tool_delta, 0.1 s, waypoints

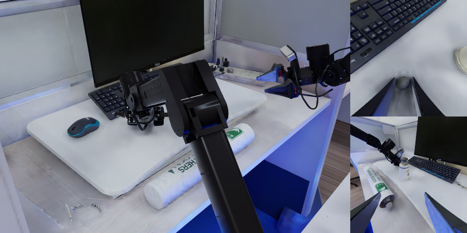R 273 407 926, -98 17 -6, -6 -1 100, 87. L -87 503 868, 1 67 74, 100 0 -1, 35. Camera 516, 0 49 87, 100 0 0

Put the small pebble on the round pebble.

R500500500501500500501 L500499500501500499492
